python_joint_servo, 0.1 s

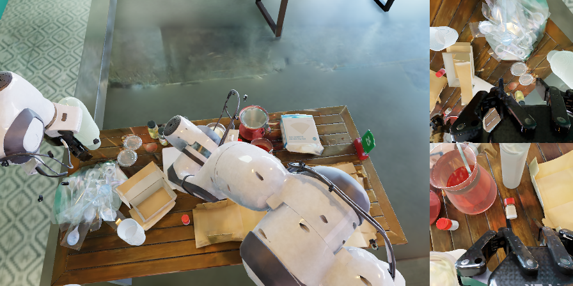R joints 57 28 -23 -114 -13 118 -36, 464 -61 94, -8 -49 -87, -97 24 -5, 39. L joints -53 -30 60 -132 24 119 41, 481 384 305, 11 -6 -99, 76 65 4, 58. Camera 44 9 1053, 50 -2 -87, -7 -100 -2
right.servo_j([0.990, 0.483, -0.400, -1.988, -0.219, 2.064, -0.620])
right.gripper.move(0.039)
left.servo_j([-0.917, -0.523, 1.043, -2.303, 0.424, 2.085, 0.707])
left.gripper.move(0.058)

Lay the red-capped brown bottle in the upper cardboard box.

right.servo_j([0.981, 0.500, -0.396, -1.978, -0.219, 2.060, -0.636])
left.servo_j([-0.856, -0.553, 0.995, -2.338, 0.482, 2.116, 0.682])
